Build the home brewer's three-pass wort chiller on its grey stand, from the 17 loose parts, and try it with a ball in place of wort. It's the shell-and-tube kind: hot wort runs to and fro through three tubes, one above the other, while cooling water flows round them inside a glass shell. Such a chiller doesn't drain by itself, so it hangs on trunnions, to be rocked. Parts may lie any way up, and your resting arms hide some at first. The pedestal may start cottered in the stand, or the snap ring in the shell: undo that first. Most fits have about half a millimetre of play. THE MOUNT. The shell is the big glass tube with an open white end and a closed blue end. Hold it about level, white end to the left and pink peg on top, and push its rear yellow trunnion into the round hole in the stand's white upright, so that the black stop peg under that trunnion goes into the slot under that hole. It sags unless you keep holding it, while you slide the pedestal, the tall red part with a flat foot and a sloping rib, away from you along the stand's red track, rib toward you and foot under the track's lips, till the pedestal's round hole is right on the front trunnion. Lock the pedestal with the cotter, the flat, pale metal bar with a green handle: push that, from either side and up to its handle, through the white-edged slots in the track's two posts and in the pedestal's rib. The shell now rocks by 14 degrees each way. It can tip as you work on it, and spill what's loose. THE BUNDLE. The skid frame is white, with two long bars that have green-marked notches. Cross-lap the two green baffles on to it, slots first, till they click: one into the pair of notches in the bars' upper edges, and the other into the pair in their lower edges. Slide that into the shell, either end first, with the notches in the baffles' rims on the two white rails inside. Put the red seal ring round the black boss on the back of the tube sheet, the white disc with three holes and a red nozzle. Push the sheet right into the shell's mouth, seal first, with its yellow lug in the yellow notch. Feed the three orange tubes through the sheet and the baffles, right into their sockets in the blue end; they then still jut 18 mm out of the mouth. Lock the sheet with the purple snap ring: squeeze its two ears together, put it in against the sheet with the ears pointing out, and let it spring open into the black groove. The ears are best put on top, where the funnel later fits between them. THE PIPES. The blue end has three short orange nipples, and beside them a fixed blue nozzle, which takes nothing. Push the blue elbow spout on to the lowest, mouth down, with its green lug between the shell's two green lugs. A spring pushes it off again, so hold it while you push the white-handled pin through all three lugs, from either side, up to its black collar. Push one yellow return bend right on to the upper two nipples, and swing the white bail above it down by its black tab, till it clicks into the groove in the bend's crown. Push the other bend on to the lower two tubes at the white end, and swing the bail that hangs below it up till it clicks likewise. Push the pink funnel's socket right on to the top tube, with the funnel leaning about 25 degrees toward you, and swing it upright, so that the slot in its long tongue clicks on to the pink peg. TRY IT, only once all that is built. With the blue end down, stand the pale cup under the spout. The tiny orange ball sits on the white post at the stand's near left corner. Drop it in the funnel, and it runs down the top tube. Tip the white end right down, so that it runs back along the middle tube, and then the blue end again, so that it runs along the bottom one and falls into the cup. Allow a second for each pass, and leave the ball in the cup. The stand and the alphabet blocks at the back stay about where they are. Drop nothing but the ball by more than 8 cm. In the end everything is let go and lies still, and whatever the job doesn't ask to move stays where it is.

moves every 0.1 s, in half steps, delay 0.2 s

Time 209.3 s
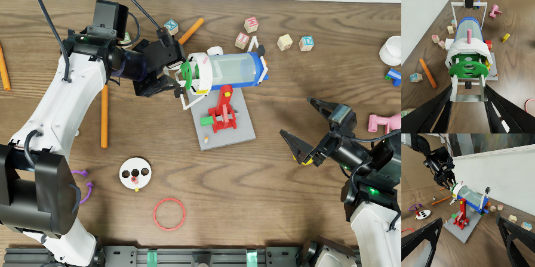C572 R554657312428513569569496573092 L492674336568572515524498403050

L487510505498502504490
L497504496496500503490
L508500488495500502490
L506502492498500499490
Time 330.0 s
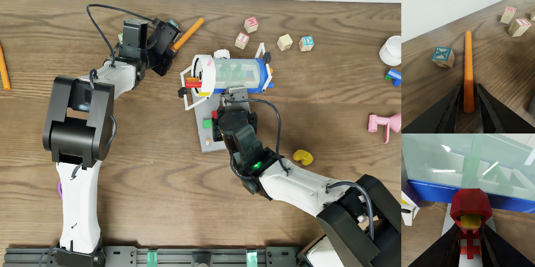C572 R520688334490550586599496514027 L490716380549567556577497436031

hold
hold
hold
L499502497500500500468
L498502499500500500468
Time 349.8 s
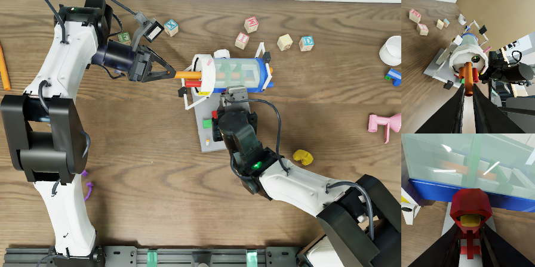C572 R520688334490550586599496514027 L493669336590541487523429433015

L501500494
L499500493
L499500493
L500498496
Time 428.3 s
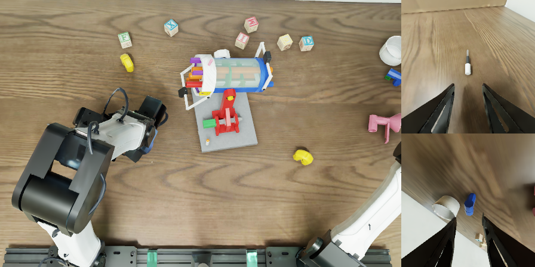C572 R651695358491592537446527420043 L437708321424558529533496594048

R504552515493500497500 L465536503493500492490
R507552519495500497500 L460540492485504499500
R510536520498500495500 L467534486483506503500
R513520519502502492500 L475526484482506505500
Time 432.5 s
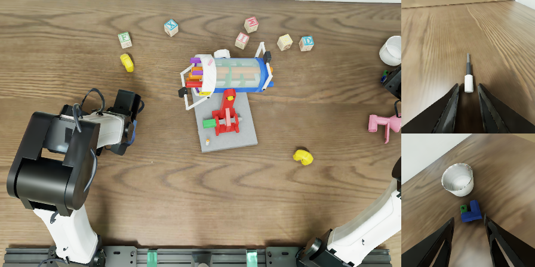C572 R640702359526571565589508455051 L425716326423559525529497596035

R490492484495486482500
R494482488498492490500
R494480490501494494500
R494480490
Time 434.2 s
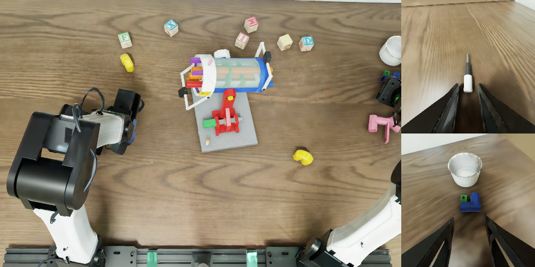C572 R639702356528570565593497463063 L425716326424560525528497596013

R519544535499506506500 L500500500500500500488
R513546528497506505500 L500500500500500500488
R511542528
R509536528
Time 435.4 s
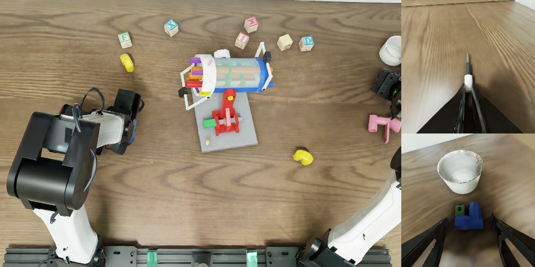C572 R643708364528570566592499462073 L425716326424560525528497596013

R495512502
R495512502
R495512502
R495512502
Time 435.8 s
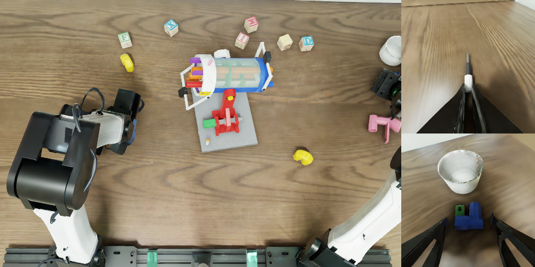C572 R642708364529570566592498462073 L425716326424560525528497596013

R497512501
R500512500
R501512498
R500510500
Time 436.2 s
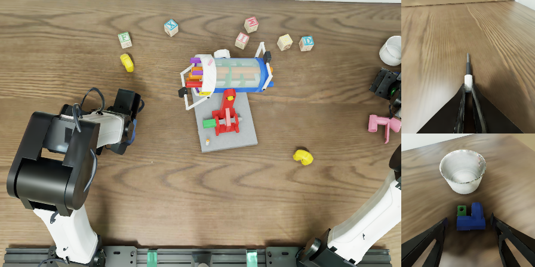C572 R642708364529570565592497462073 L425716326424560525528497596013

R500510500
R500510500
R500506500
hold
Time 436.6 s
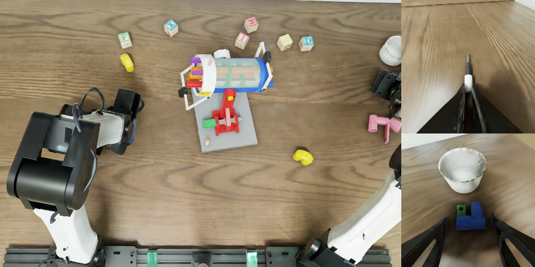C572 R642710364529571565592497462073 L425716326424560525528497596013

hold
hold
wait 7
R502498501502500501460
R502498501502500501460
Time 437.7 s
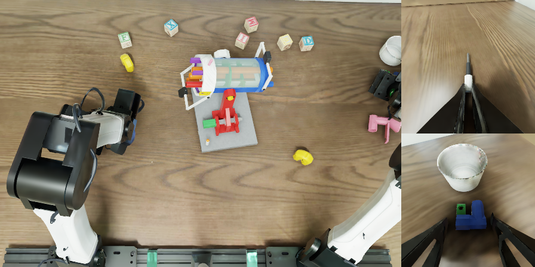C572 R642710364529571564592497462073 L425716326424560525528497596013

R502498501500500500460
R502498501500500500460
R502498501500500500460
R502498501500500500460
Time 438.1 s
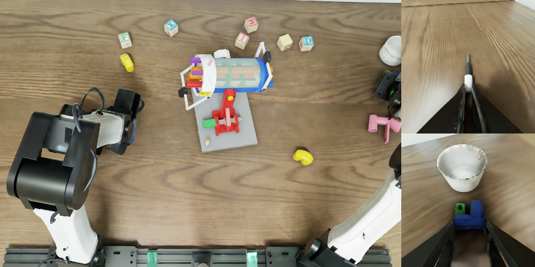C572 R642710364529571565592497462044 L425716326424560525528497596013

hold
hold
hold
hold
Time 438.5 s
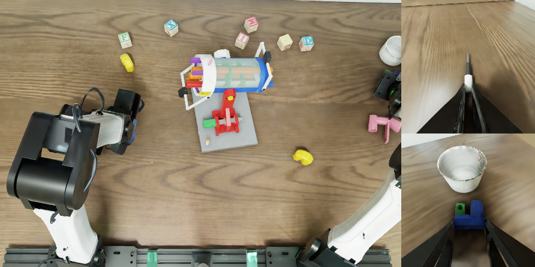C572 R642710364529570565592497462044 L425716326424560525528497596013

hold
R499494497
R496484498496500503490
R498466499
R499448502
R491444500496498494490
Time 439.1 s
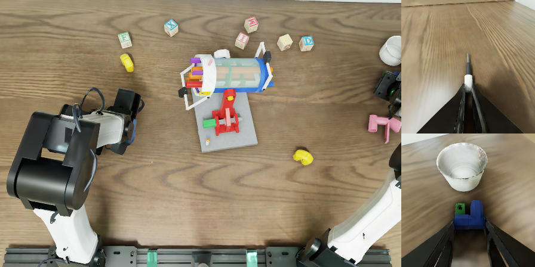C572 R642710364528573563592497462044 L425716326424560525528497596013

R483438499493494488490
R474440499485490480490
R467442500481488475490
R468442498478486472490
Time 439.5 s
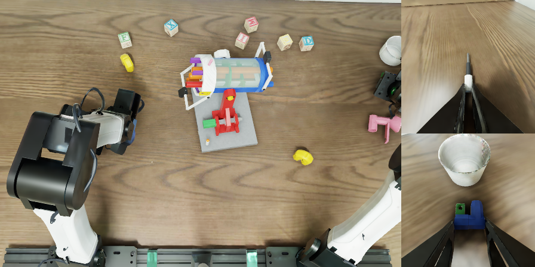C572 R638710361526579556593495465044 L425716326424560525528497596013

R470444493477486469490
R468440483469482463490
R462438473462476460490
R445434458447464453490
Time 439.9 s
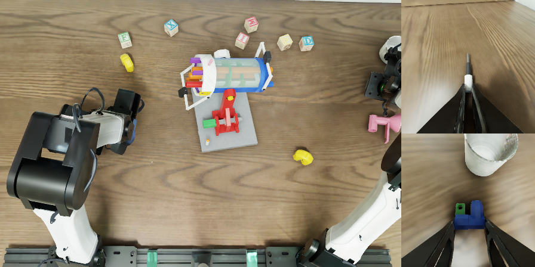C572 R630710358529586542595480476044 L425716326424560525528497596013

R434436444437456450490
R427438430429446449490
R427446421426440451490
R431446416424436455490
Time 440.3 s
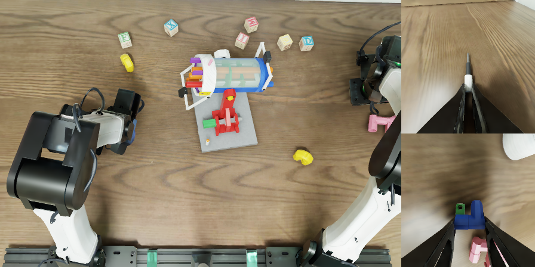C572 R615708347536592515592462511044 L425716326424560525528497596013

R436444416425434458490
R440448416424432464490
R444452418424432468490
R457458428433438473490
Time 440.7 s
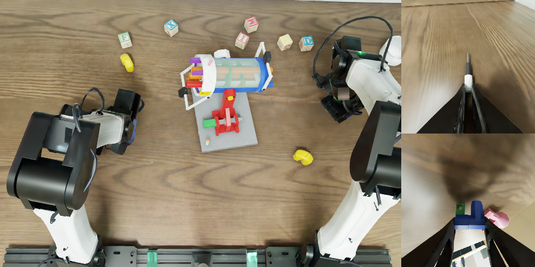C572 R600705330550585488572466560044 L425716326424560525528497596013

R468466436440444476490
R487492463467464482490
R502516487488480488490
R510516494498490490490
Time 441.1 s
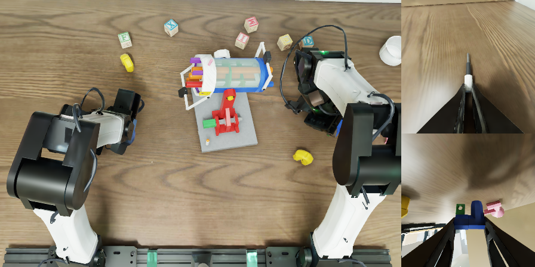C572 R591701320563574478548485587044 L425716326424560525528497596013

R508510488495494491490
R506506483492496494490
R505504485494496495490
R504506486495496496490
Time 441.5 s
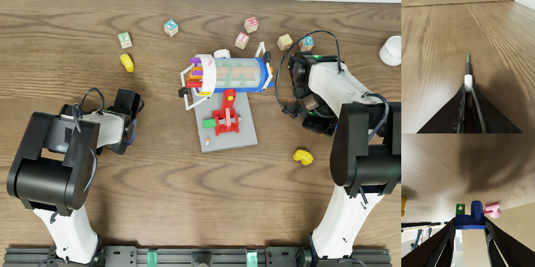C572 R592703321565573481545483587044 L425716326424560525528497596013

R504506486495496496490
R503502488495498496490
R501498494
hold
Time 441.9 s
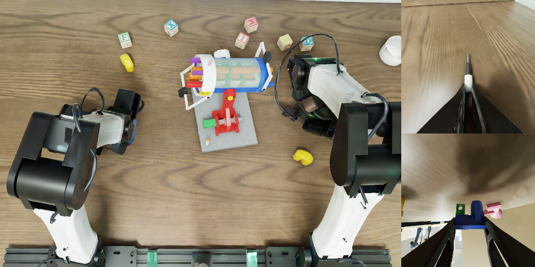C572 R593704319566572480544484588044 L425716326424560525528497596013

hold
hold
hold
hold
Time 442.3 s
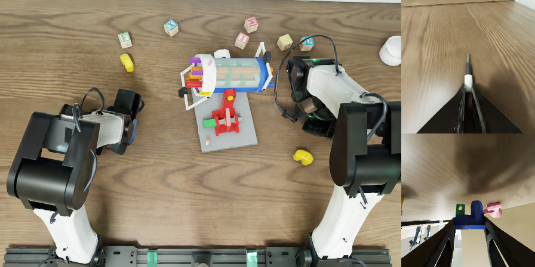C572 R593704319567571480543484589044 L425716326424560525528497596013

R500508500
R500514500
R501518498
R501520498
R501520498
R503518499
R501514498
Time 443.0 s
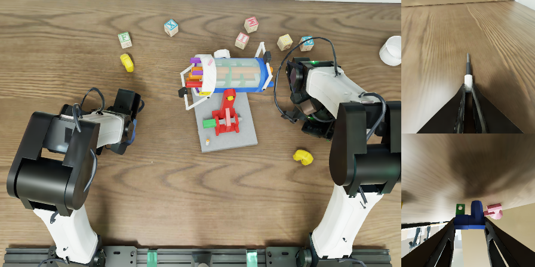C572 R593706319567572481543483589044 L425716326424560525528497596013

R502510496
R502508496
R501506498
R503506499
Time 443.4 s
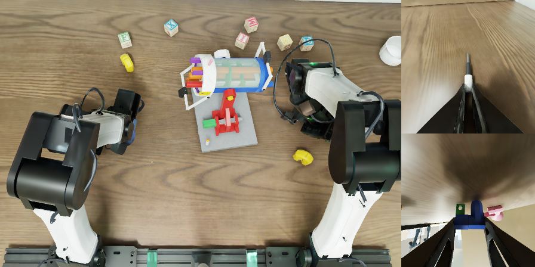C572 R593707319567572481543484589044 L425716326424560525528497596013

R503506499
R502504501
hold
hold
hold
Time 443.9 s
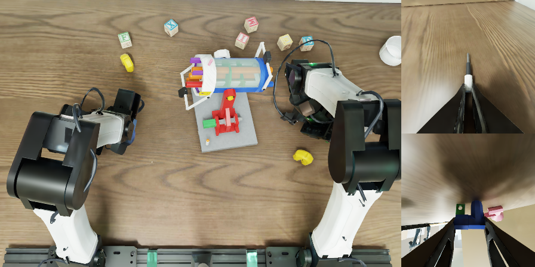C572 R593707319567571480543484589044 L425716326424560525528497596013

hold
R500502500500500500526
R499502502502500501526
R500502500500500500522
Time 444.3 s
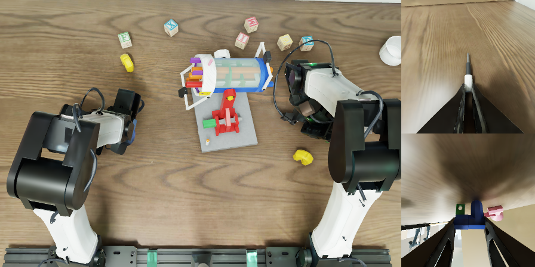C572 R593707319568571480543484589047 L425716326424560525528497596013

hold
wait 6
R480482506500502504500
R460466514501502507500
R452458522506502507500
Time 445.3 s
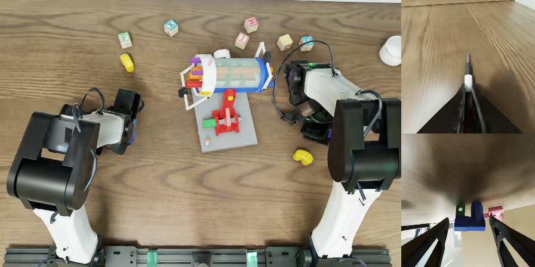C572 R592707318567571479543486589069 L425716326424560525528497596013

R450462525508502506500
R473470514508512506500
R493478510512522508500
R503486508517534510500
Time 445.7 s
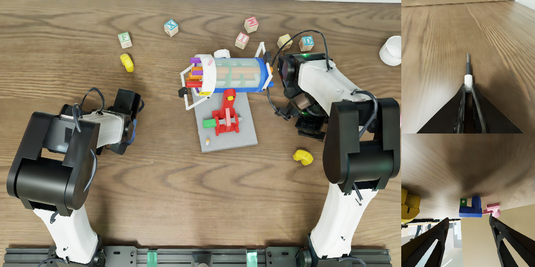C572 R587701321565573479545486588069 L425716326424560525528497596013

R505492503520544514500
R509492504526564519500
R509492504534582523500
R511490510538598527500
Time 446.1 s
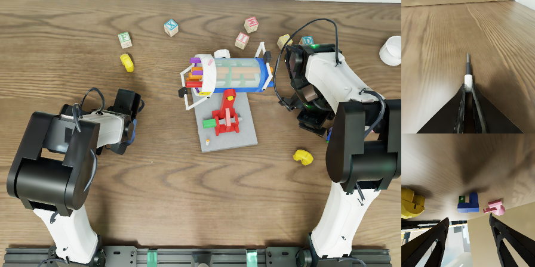C572 R588699322557578473561482577069 L425716326424560525528497596013

R508490511537606529500
R504486515536612531500
R500484518535616530500
R501476521530616530500
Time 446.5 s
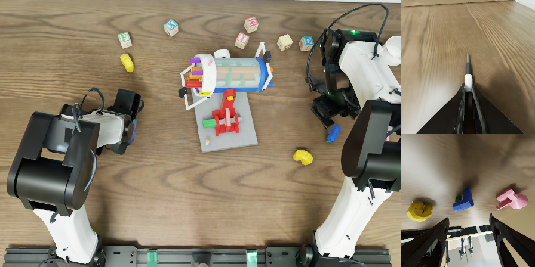C572 R594695325530589467593481532069 L425716326424560525528497596013

R502472523527616531500
R499492521521598526500
R493512514515580520500
R483532507507550514500
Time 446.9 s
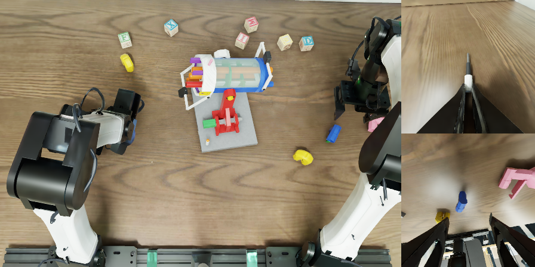C572 R600691328501596472596491474069 L425716326424560525528497596013

R476544500502528510500
R477534493498514508500
R483516494497508505500
R487504498500504504500
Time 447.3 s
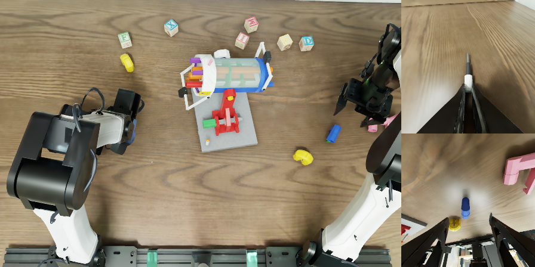C572 R599696328492597476590496456069 L425716326424560525528497596013

R489504499
R489504499
R489502499
R491500500
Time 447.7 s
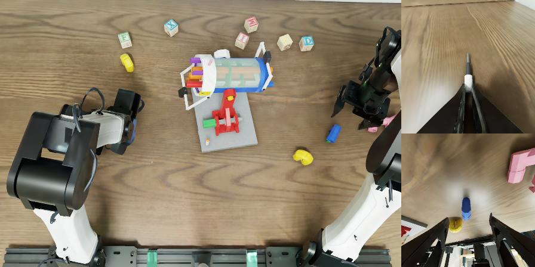C572 R599697328491596475589497455069 L425716326424560525528497596013

R495498502
R496498503
R496498503
R497498501
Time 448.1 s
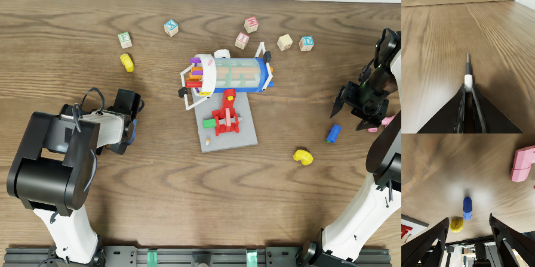C572 R598697328490596475589498454069 L425716326424560525528497596013

hold
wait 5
R502496501
R493508501500498500485
R485522499500498500485
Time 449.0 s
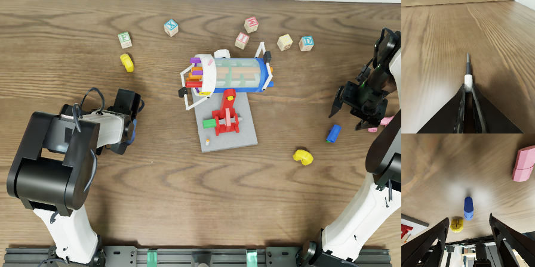C572 R598697328489596475589498454069 L425716326424560525528497596013

R482530496500498500492
R486532491
R493526492
R495522491
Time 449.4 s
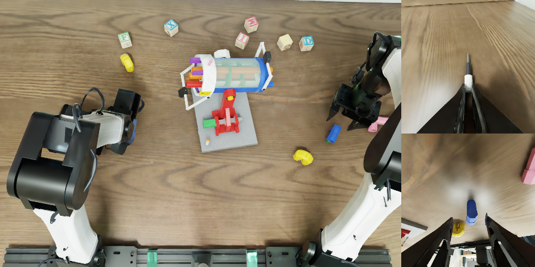C572 R595702328490596476590498455054 L425716326424560525528497596013

R496518494
R495516496
R495514496
R495516496
